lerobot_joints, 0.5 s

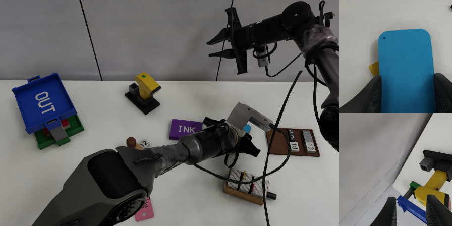R joints 6 138 -134 46 64 55, 571 -111 200, 36 70 -62, -74 -19 -65, 24. L joints -53 146 -111 32 22 -38, 407 -178 24, 51 -41 -75, -65 -76 -2, 42. Camera -2 20 688, 59 -1 -80, -2 -100 0
{"right_j1.pos": 5.8, "right_j2.pos": 137.8, "right_j3.pos": -133.7, "right_j4.pos": 46.1, "right_j5.pos": 63.8, "right_j6.pos": 54.9, "right_grip.pos": 24, "left_j1.pos": -52.7, "left_j2.pos": 145.5, "left_j3.pos": -110.7, "left_j4.pos": 31.6, "left_j5.pos": 21.8, "left_j6.pos": -38.4, "left_grip.pos": 42}

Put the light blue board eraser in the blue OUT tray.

{"right_j1.pos": 5.8, "right_j2.pos": 137.8, "right_j3.pos": -133.7, "right_j4.pos": 46.1, "right_j5.pos": 63.8, "right_j6.pos": 54.9, "right_grip.pos": 25, "left_j1.pos": -49.8, "left_j2.pos": 138.9, "left_j3.pos": -109.2, "left_j4.pos": 28.9, "left_j5.pos": 25.2, "left_j6.pos": -36.2, "left_grip.pos": 0}
